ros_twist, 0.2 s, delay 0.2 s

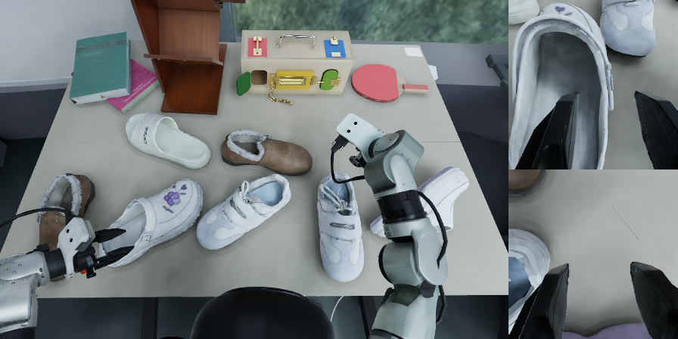R 439 -211 136, 52 6 -85, 70 -60 39, 44. L 213 276 111, 52 -68 -52, -77 -64 8, 38. Camera 89 6 688, 47 3 -88, 7 -100 0

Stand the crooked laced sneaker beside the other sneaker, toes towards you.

right_twist: {linear: {x: -0.025, y: 0.110, z: 0.000}, angular: {x: -0.13, y: 0.14, z: 0.15}}
right_gripper: {position: 0.045}
left_twist: {linear: {x: 0.000, y: 0.000, z: 0.000}, angular: {x: 0.00, y: 0.00, z: 0.00}}
left_gripper: {position: 0.037}
